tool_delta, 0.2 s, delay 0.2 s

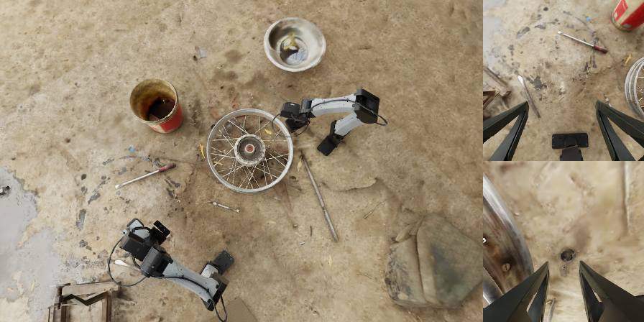R 265 1426 552, -6 100 5, 86 3 51, 45. L -350 1153 13, -35 87 35, 69 -2 72, 98. Camera 1465, 0 97 25, 100 0 0

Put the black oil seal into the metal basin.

R501502501500501500501
